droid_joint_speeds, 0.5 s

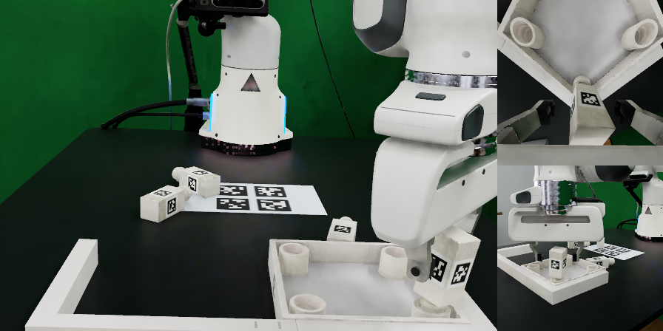R joints 9 39 1 -102 2 144 9, 652 111 87, 2 2 -100, -69 73 1, 67. Camera 1087 -109 289, -95 10 -28, 9 99 5

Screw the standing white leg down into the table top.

[-0.22, 0.02, 0.24, 0.03, -0.25, -0.05, -1.18, 0.15]
